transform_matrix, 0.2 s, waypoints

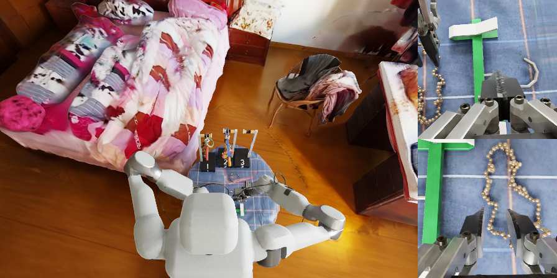R 338 -144 34, 1 50 -87, 100 -2 1, 26. L 240 -103 85, -3 -51 -86, -100 2 2, 0. Camera -100 -13 1442, 53 2 -84, 2 -100 -1
right matrix: 0.013 1.000 0.014 0.338 0.866 -0.019 0.499 -0.144 0.499 0.006 -0.867 0.034; gripper: 0.026
left matrix: -0.005 -1.000 -0.028 0.240 -0.859 0.019 -0.511 -0.103 0.512 0.021 -0.859 0.085; gripper: 0.000

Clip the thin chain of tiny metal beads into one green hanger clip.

right matrix: 0.024 1.000 0.012 0.335 0.866 -0.027 0.499 -0.141 0.499 -0.002 -0.867 0.025
left matrix: -0.005 -1.000 -0.028 0.240 -0.859 0.018 -0.512 -0.103 0.512 0.022 -0.858 0.085
